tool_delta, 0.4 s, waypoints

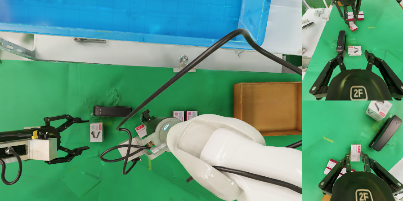R 45 644 -96, -15 99 -9, -49 0 87, 36. L -139 623 -109, 75 67 1, 2 0 -100, 75. Camera 679, 9 100 -1, 100 -9 0

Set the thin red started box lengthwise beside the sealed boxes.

R488497494505500467493 L500500500500500500501
